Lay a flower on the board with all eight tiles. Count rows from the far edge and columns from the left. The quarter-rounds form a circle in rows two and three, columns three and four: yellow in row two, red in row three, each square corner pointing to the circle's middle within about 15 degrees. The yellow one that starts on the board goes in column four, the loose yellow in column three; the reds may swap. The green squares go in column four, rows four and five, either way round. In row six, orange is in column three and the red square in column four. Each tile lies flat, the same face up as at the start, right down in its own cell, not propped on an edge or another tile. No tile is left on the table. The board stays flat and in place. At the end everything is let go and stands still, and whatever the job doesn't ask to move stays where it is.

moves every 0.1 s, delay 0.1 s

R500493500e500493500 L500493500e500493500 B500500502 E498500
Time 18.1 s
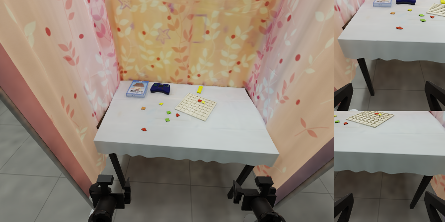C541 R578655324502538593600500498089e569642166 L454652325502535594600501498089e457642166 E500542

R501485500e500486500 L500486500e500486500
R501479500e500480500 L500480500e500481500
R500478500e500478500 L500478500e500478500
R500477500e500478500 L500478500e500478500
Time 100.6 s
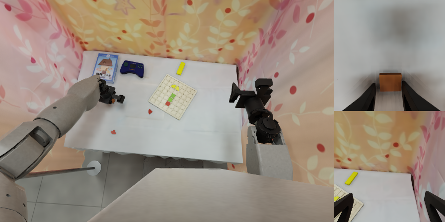C573 R578648325501538592600500499089e570636166 L417734337500600499468499405028e401618249 E500574

L500502499
L500502498
L500501499
L505492499500501501500
L509482498501502502500
L528477498503504503500
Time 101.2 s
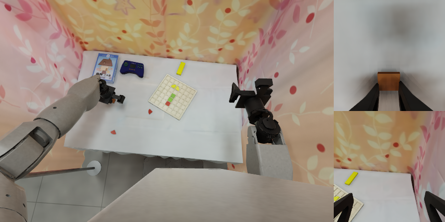C573 R578648325501538592600500499089e570636166 L418734336499600499468499405023e400618249 E500574

L543476502505505504500
L560480502505505504500
L574484501505506503500
L579487501505506502500
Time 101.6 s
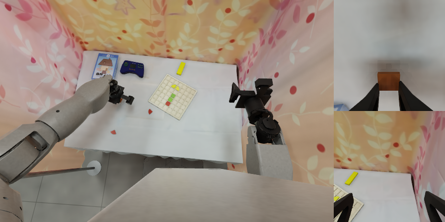C573 R578648325501538592600500499089e570636166 L433726335491599505463501407023e399618247 E500574

L579489502505506502500
L576490505506505502500
L575490507506505502500
L574494506506506502500
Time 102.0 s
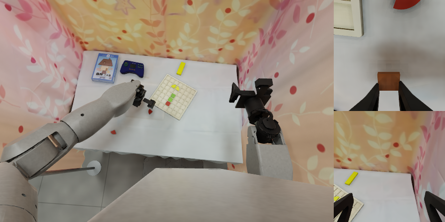C573 R578648325501538592600500499089e570636166 L461725334486598512456504410023e409624250 E500574

L572497506506506503500e543517512
L562501507506505503500e542516510
L553505507505504502500
L534509507504503502500
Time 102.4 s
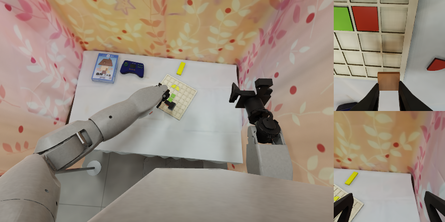C573 R578648325501538592600500499089e570636166 L487725335482596521448509415023e424630254 E500574

L518508512503502502500
L508505512
L505503511
L504501509
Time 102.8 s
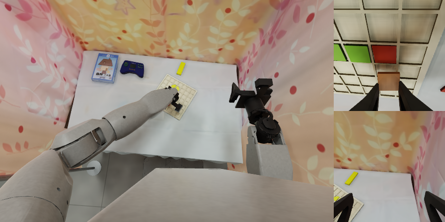C573 R578648325501538592600500499089e570636166 L494729337480595524446510417023e433632256 E500574

L502500507
L503498506
L502496506
L501496505
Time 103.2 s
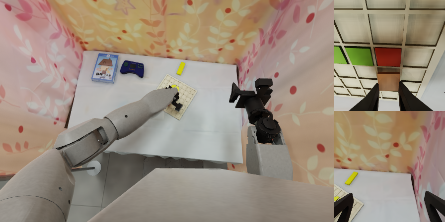C573 R578648325501538592600500499089e570636166 L494730337480595524446509417023e434632256 E500574

L501496505
L501496504
L501497503
L500499502
hold
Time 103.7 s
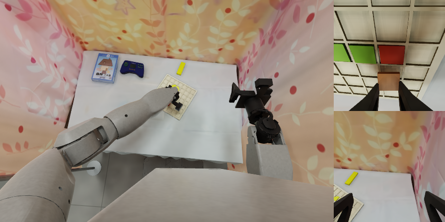C573 R578648325501538592600500499089e570636166 L494730338480595524446510417023e434632257 E500574

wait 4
L499504499501500499500
L499507499
L498508498
L499507496
L499507495
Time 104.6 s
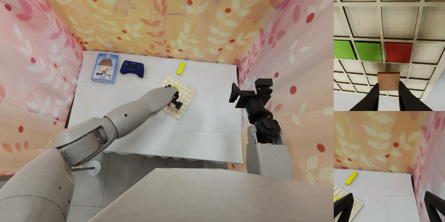C573 R578648325501538592600500499089e570636166 L494730339481595526445512417023e434632257 E500574

L501505494
L501503493
L501503493
L500504493
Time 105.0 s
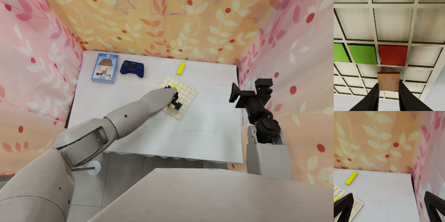C573 R578648325501538592600500499089e570636166 L494731338481595525445511417023e434632256 E500574

L500503495
L500502496
L500502497
L499503497
L499503497
L499503497
L500502498
